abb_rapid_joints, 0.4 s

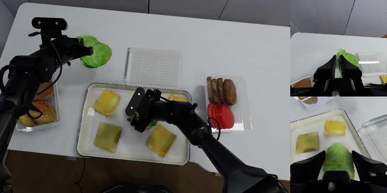R joints 38 116 -80 39 33 -63, 353 53 39, 20 55 -81, 94 -34 0, 80. L joints -3 99 -83 -11 30 1, 501 245 186, 74 -9 -67, -2 -99 11, 13. Camera 156 11 759, 33 3 -95, 11 -99 1
T_ROB_R: MoveAbsJ [37.9,116.2,-79.7,39.4,33.4,-63.0], vmax, fine, tool0;
T_ROB_R: g_MoveTo 79.8;
T_ROB_L: MoveAbsJ [-3.1,99.3,-82.5,-11.0,29.8,1.4], vmax, fine, tool0;
T_ROB_L: g_MoveTo 12.7;

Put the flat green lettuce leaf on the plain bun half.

T_ROB_R: MoveAbsJ [37.9,116.5,-79.5,39.6,33.2,-62.9], vmax, fine, tool0;
T_ROB_R: g_MoveTo 77.1;
T_ROB_L: g_MoveTo 7.5;
